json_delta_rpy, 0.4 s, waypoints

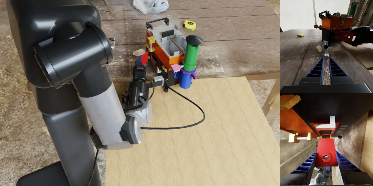R 334 124 90, 57 82 0, 0 0 -100, 62. L 271 321 71, 83 -54 -14, -54 -84 4, 18. Camera -108 -718 895, 32 61 -73, 89 -46 0

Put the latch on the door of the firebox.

{"right": {"position": {"x": -0.1, "y": 0.1, "z": 0.1}, "grip": 0.50}, "left": {"position": {"x": 24.6, "y": -134.7, "z": 17.8}, "rotation": {"roll": -2.3, "pitch": -7.1, "yaw": -26.9}, "grip": 0.00}}
